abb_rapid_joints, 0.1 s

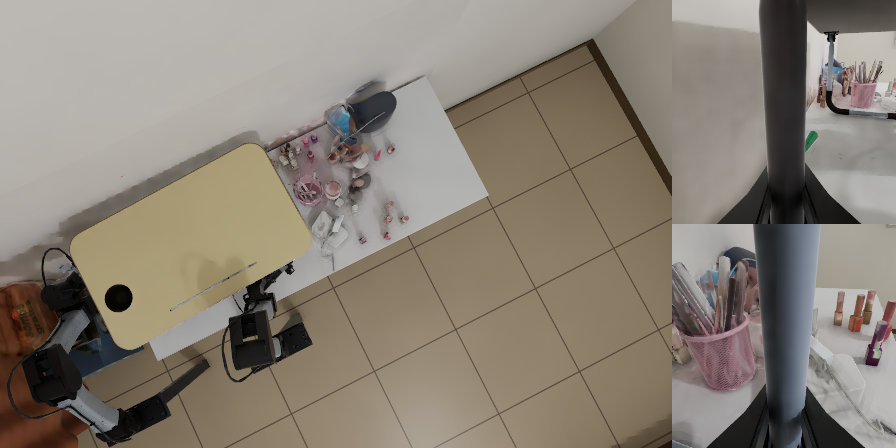R joints -14 98 14 74 54 11, 266 -460 107, 35 -93 -10, -94 -35 -4, 15. L joints -7 133 71 69 62 -6, 498 40 138, 36 -93 6, -93 -36 -1, 15. Camera 161 -524 1466, 8 -5 -100, -44 -90 1
T_ROB_R: MoveAbsJ [-14.3,98.2,13.6,74.2,54.3,10.8], vmax, fine, tool0;
T_ROB_R: g_MoveTo 15.5;
T_ROB_L: MoveAbsJ [-7.0,133.1,71.0,69.2,62.0,-6.1], vmax, fine, tool0;
T_ROB_L: g_MoveTo 15.2;

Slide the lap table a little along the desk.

T_ROB_R: MoveAbsJ [-14.9,95.0,14.7,71.4,53.5,8.7], vmax, fine, tool0;
T_ROB_R: g_MoveTo 0.0;
T_ROB_L: MoveAbsJ [-6.9,133.1,71.0,67.8,61.3,-4.8], vmax, fine, tool0;
T_ROB_L: g_MoveTo 0.0;
